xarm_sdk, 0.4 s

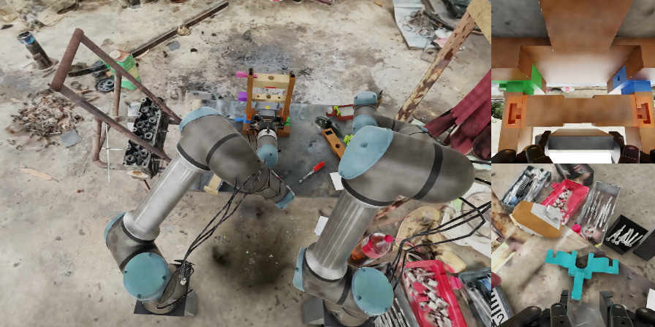R 478 -428 70, -37 -28 -89, -58 81 -1, 38. L 716 -21 107, 96 0 -28, 1 100 1, 67. Camera -135 47 1015, 54 1 -84, 6 -100 2
right.set_servo_cartesian([477.8, -428.1, 69.8, -179.1, -27.7, -144.9])
right.set_gripper_position(364)
left.set_servo_cartesian([715.7, -20.7, 106.5, 178.7, 73.7, 178.4])
left.set_gripper_position(653)

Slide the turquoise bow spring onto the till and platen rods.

right.set_gripper_position(359)
left.set_servo_cartesian([715.1, -20.9, 113.2, 179.2, 73.8, 178.8])
left.set_gripper_position(263)
